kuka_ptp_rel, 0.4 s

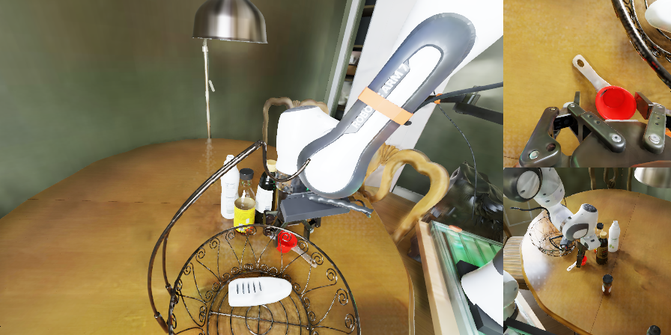R joints 20 19 -7 -139 15 151 46, 444 103 30, -14 7 -99, 73 68 -6, 81. Camera 364 487 461, 42 -76 -50, -85 -52 6

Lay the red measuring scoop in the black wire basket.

PTP_REL {A1 0.18, A2 -0.17, A3 -0.15, A4 -0.17, A5 0.59, A6 0.19, A7 -0.48}
GRIP(69.0)
